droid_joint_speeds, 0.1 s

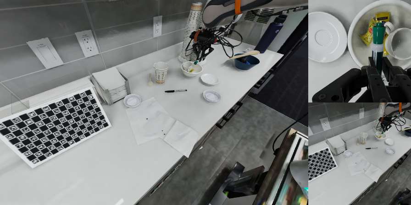R joints -6 36 -9 -80 4 118 64, 707 -153 114, 0 -1 -100, 98 21 -1, 17. Camera 328 554 497, 51 -44 -74, -64 -77 1

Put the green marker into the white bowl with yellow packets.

[0.01, 0.00, -0.01, 0.00, 0.00, 0.01, -0.01, 1.00]
